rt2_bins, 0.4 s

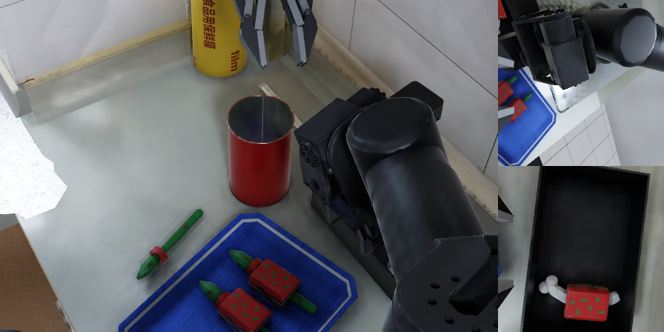R 480 -29 92, 19 2 -98, 12 -99 1, 52. L 432 75 320, -30 -71 -64, -93 38 2, 36. Camera 90 -409 829, 35 55 -76, 85 -53 0

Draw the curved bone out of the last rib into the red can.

0 183 93 117 130 117 109 130 114 109 127 146 175 186 164
